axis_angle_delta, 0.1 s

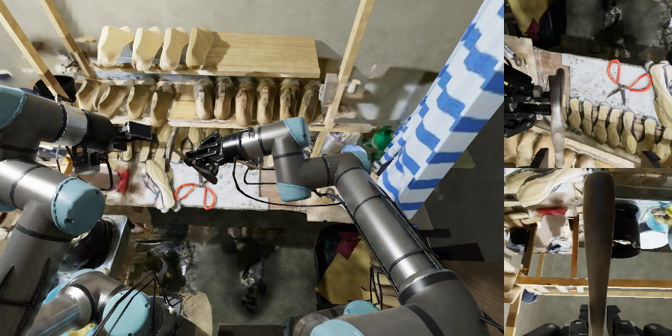R 364 163 408, 0 92 -39, -100 0 0, 21. L 346 267 493, 45 -34 -82, 0 92 -38, 88. Camera -91 -33 1047, 56 4 -83, 4 -100 -1

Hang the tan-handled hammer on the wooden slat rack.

right gripper: 0.0
left position: -1.8 -3.0 3.0; rotation: -0.96 0.23 -0.13 7.7
